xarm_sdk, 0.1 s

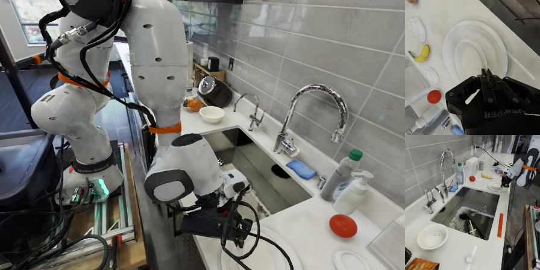R 357 -394 229, 34 -36 -87, -58 64 -50, 8. Camera 132 -616 787, 32 76 -57, 93 -36 5
arm.set_servo_cartesian([356.9, -394.0, 228.9, -150.1, 0.5, -137.6])
arm.set_gripper_position(75)

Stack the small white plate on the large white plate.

arm.set_servo_cartesian([349.5, -396.4, 222.4, -149.9, -0.4, -137.6])
arm.set_gripper_position(228)
